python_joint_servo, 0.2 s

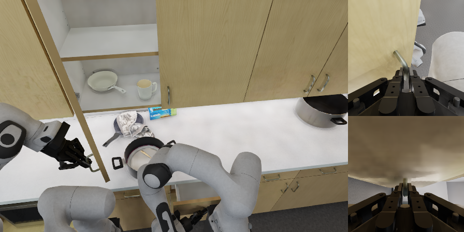R joints 59 85 17 -112 -52 87 69, 105 -225 -116, 44 -90 -1, 0 -1 100, 8. L joints -9 -83 31 -158 -9 73 47, 123 272 447, -12 -63 -77, -98 18 0, 8. Camera -373 10 1149, 70 -9 -71, -13 -99 0
right.servo_j([1.032, 1.482, 0.300, -1.963, -0.910, 1.510, 1.203])
right.gripper.move(0.008)
left.servo_j([-0.158, -1.445, 0.546, -2.761, -0.158, 1.272, 0.828])
left.gripper.move(0.008)

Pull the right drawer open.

right.servo_j([1.030, 1.483, 0.301, -1.962, -0.910, 1.509, 1.203])
right.gripper.move(0.000)
left.gripper.move(0.000)
